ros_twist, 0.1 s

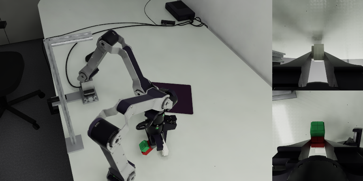R 164 -171 112, -3 3 -100, 10 99 3, 31. L 226 -130 37, -4 -80 -60, 100 -5 0, 23. Camera -88 -726 955, 24 69 -68, 95 -32 0

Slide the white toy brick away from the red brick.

right_twist: {linear: {x: 0.000, y: 0.000, z: 0.000}, angular: {x: 0.00, y: 0.00, z: 0.00}}
right_gripper: {position: 0.000}
left_twist: {linear: {x: 0.005, y: 0.001, z: -0.029}, angular: {x: 0.00, y: 0.00, z: 0.00}}
left_gripper: {position: 0.000}
